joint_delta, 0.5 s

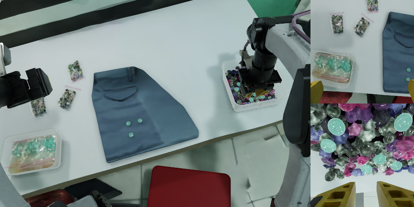R joints 4 122 99 -75 1 -5, 373 -206 59, -15 -2 -99, 15 -99 0, 23. L joints 34 77 98 -84 5 10, 239 372 304, 43 19 -88, 38 -92 -1, 94. Camera 3 -3 725, 45 14 -88, 6 -99 -12

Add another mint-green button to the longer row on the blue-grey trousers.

R497512466543498498499
